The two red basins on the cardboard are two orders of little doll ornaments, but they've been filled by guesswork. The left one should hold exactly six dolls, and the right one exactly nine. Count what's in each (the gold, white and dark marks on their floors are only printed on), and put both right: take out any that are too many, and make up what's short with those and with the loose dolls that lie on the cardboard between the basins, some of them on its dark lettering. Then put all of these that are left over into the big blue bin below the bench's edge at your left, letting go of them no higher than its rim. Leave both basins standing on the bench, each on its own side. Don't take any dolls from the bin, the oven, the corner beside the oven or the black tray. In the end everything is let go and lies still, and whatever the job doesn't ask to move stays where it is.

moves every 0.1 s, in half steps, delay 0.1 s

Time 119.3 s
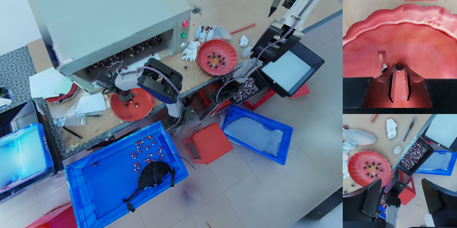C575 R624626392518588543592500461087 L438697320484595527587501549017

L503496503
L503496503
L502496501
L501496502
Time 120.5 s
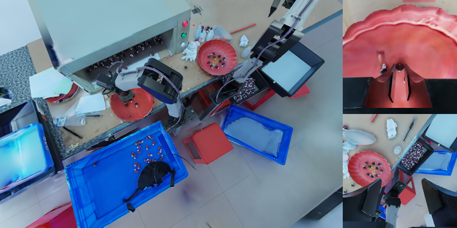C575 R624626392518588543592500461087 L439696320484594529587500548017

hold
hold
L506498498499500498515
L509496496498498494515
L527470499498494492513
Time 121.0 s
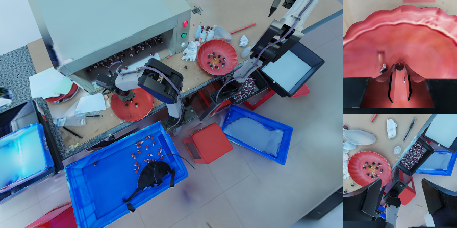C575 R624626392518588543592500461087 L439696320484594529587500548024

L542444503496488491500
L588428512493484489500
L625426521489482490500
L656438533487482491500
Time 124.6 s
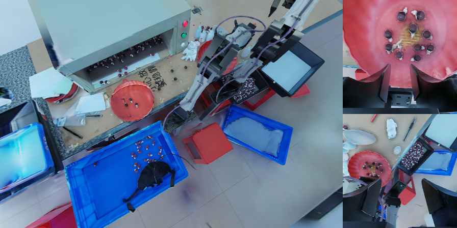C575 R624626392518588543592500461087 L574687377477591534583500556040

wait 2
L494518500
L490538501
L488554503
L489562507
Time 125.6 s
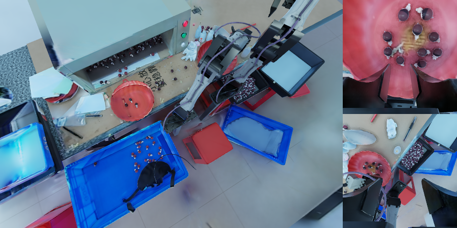C575 R624626392518588543592500461087 L573695377477591534583500556040

L491518506
L491518504
L488518503
L488518503
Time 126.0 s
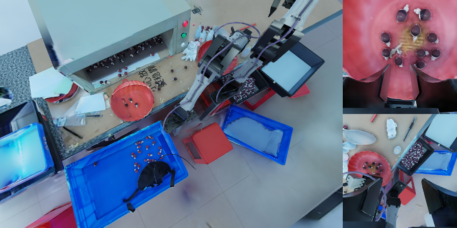C575 R624626392518588543592500461087 L574695378477591535583499556040

L490516501
L496512501
L500506500
hold
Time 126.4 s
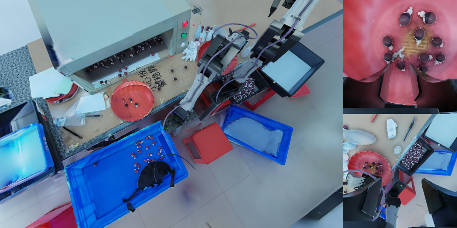C575 R624626392518588543592500461087 L572697378476591534583500556040

hold
hold
hold
L501498498498500501470
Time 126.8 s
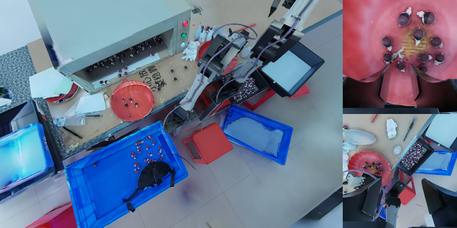C575 R624626392518588543592500461087 L572697378477591534583500556040

L501498498498500499470
L501498498498500501481
L501498498498500499494
L501498498498500501494
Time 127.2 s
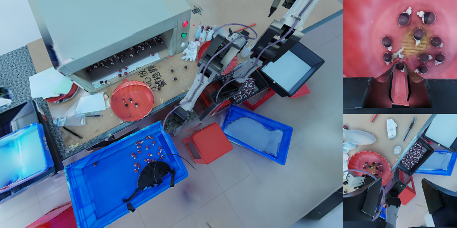C575 R624626392518588543592500461087 L572698378477591534583500556016

L501498498498500501494
L489464490495500503490
L481430482491502504490
L450398468491506504490
L422376456490510503490
L391370440493512498490
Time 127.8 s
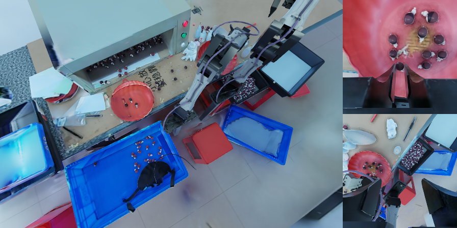C575 R624626392518588543592500461087 L569692376475592530583505555016

L374380430497512495490
L362412423495514495490
L362434425497516495490
L361454429498518494490
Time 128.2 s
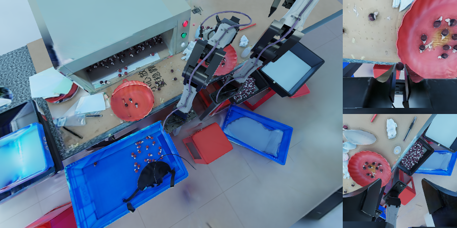C575 R624626392518588543592500461087 L549675367478593529585504553016

L362462433500522494490
L364470441504524493490
L368476448509526494490
L367486452513528495490
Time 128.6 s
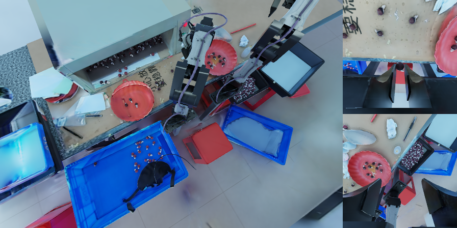C575 R624626392518588543592500461087 L523670355480595526586504551016

L368492460515530496490
L363498466518530497490
L361504468517530502490
L357516467516530504490
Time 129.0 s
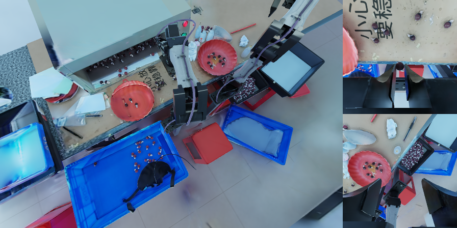C575 R624626392518588543592500461087 L498671345483595527587501550016

L353524468516530506490
L349534469517528508490
L347544470515526509490
L352554473513522511490
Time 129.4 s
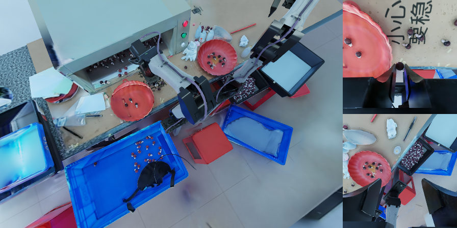C575 R624626392518588543592500461087 L473676334485595527587500550016

L353556475514518515490
L378558485514514515490
L399558492514510515490
L438552500509504512490
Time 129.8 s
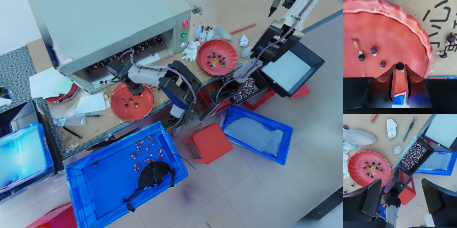C575 R624626392518588543592500461087 L453688325487596526587499549016

L471550499504500507490
L489530505503500505490
L490512509506500507490
L486498510506500509490
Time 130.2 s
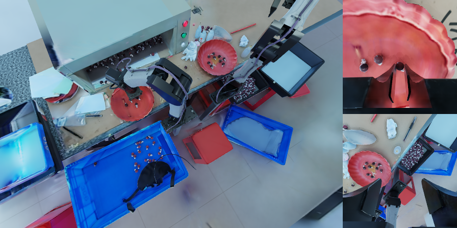C575 R624626392518588543592500461087 L450696323487596526587498549016

L488498509506500509490
L490498509506500507490
L492498508506500507490
L493496506503500505490
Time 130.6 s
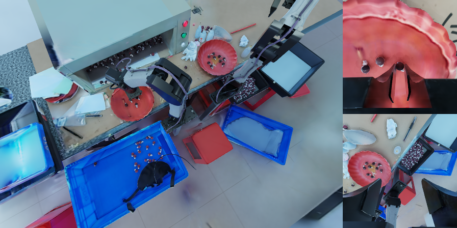C575 R624626392518588543592500461087 L449696324486595527587499549016

L495496505
L495494505
L499494504
L501494502
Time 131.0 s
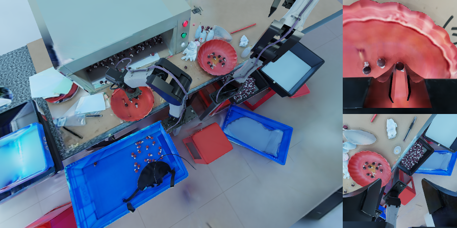C575 R624626392518588543592500461087 L448696324484595527587500549016

L501494502
L501494502
L501496502
L502498501
hold
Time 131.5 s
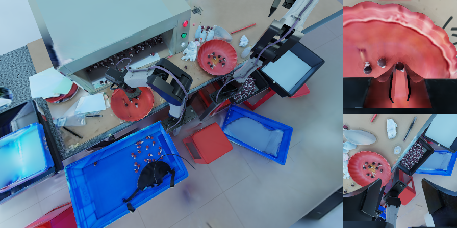C575 R624626392518588543592500461087 L448696324484595528587501549016

hold
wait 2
L508498498499500496515
L515496494498498494515
L529468484496488491513
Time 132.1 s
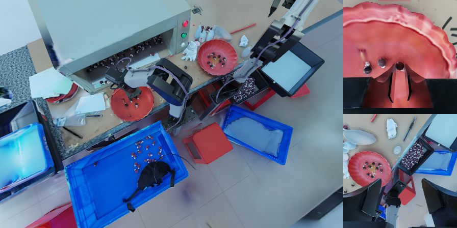C575 R624626392518588543592500461087 L448696325484595528587501549023

L541440477493476487500
L571410486489454490500
L589390499486434495500
L604412526487424499507
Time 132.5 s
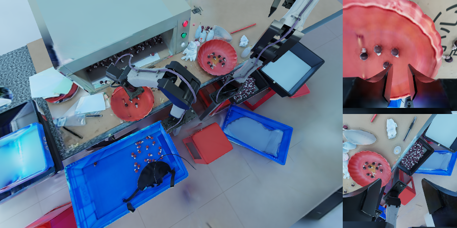C575 R624626392518588543592500461087 L454686324482595526581499559030

L609442544492418500507
L604490555493418498507
L595518564496420499500
L582558578498430501505
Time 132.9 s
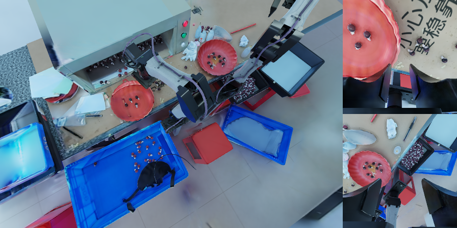C575 R624626392518588543592500461087 L473677335476595522563498578038

L569590589501438502500
L534600576497456503500
L506590561500472506500
L483562538503484510500
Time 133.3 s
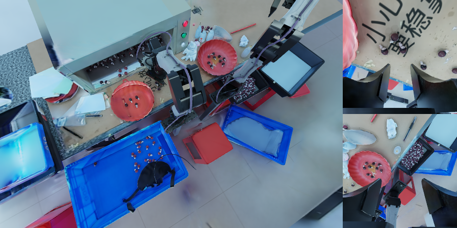C575 R624626392518588543592500461087 L487689347478597514547498589042

L478548520501492510500
L483538507496498507500
L489536497493500504500
L490528494493500504500
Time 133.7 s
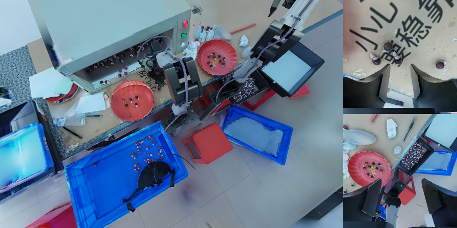C575 R624626392518588543592500461087 L487696350477596514543497590042

L490520494493500504500
L491514496493500504500
L491514496493500504500
L491514496493500504500
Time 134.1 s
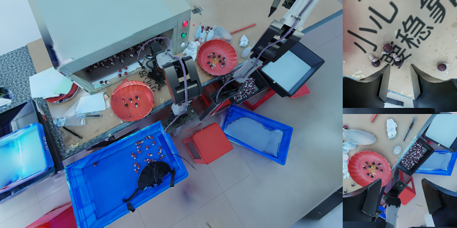C575 R624626392518588543592500461087 L487697349477596514543497590042

L490514494493500504500
L491510496495500503500
L491504496
L493500498
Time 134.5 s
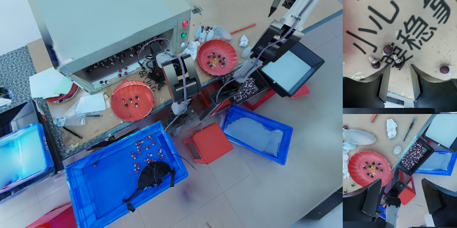C575 R624626392518588543592500461087 L486699349477597512543499590042

L496500499
hold
hold
hold
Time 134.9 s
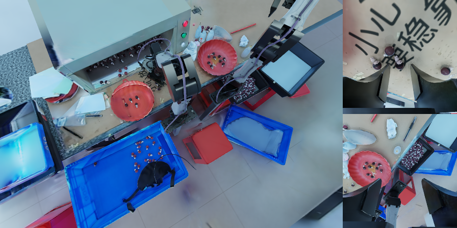C575 R624626392518588543592500461087 L486699349476596511543500590042

hold
L496500501
L490502501
L490502503500500500467
L492500502500500500467
L495498503502500499479
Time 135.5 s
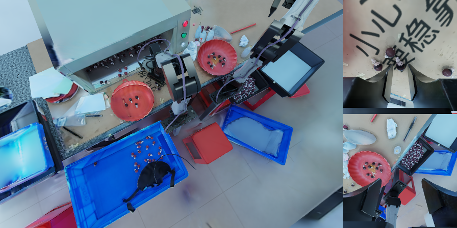C575 R624626392518588543592500461087 L485700349476596511544501590024

L495496503502498499493
L495496503502498499493
L497496503502498499493
L501466489495500497490
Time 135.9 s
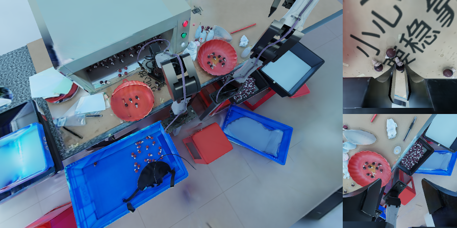C575 R624626392518588543592500461087 L485700348476596510544501590017

L505438474490504494490
L489400457493506496490
L475374438495508497490
L448382421501508498490
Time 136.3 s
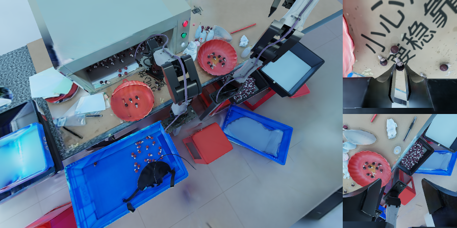C575 R624626392518588543592500461087 L482691347475596510544502590017

L433402410506508498490
L413442399504506501490
L402466402508506506490
L388496405509506510490
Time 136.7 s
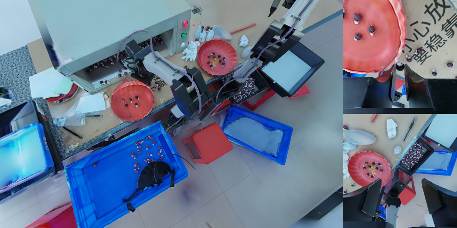C575 R624626392518588543592500461087 L466677333470595511538501592017

L381514409510506514490
L387542416509504512490
L400570419506502509490
L430582438507504502490
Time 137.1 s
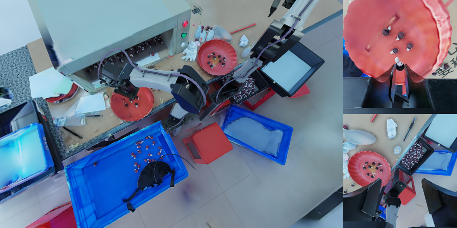C575 R624626392518588543592500461087 L447680313466593509530502595017

L445576457507502504490
L473560482507502502490
L492554494504498499490
L503534505
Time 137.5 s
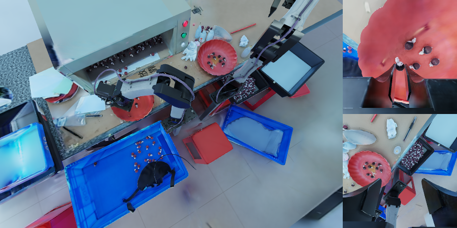C575 R624626392518588543592500461087 L440692304467594507527502596017

L504520507
L500508508
L502506508
L504506507
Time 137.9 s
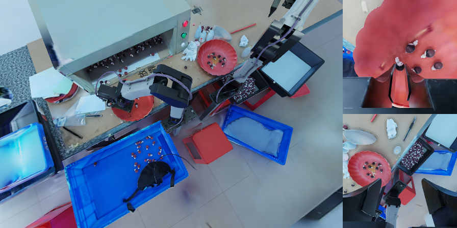C575 R624626392518588543592500461087 L440695304467594507527503596017

L506506507
L506506507
L506504507
L502502506
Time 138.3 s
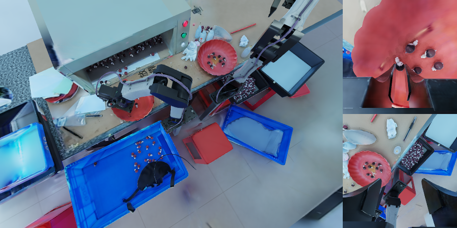C575 R624626392518588543592500461087 L440696304468594507527502596017

L501500504
hold
hold
hold
